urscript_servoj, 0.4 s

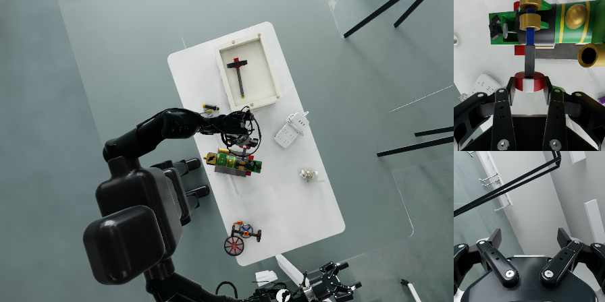R joints 56 -42 38 35 9 28 7, 643 -448 440, 98 15 12, -6 -38 92, 88. L joints -114 10 61 -70 -70 -18 34, 437 128 208, 13 -28 -95, -86 45 -25, 42. Camera 334 84 1414, 1 4 -100, 95 -32 0
servoj([0.9797, -0.7300, 0.6635, 0.6063, 0.1647, 0.4876, 0.1304]) # right
rq_move(0) # right
servoj([-1.9868, 0.1805, 1.0684, -1.2225, -1.2132, -0.3055, 0.5875]) # left
rq_move(132) # left

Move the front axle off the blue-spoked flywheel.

servoj([-2.0064, 0.1523, 1.0976, -1.2419, -1.2475, -0.3129, 0.5672]) # left
rq_move(255) # left
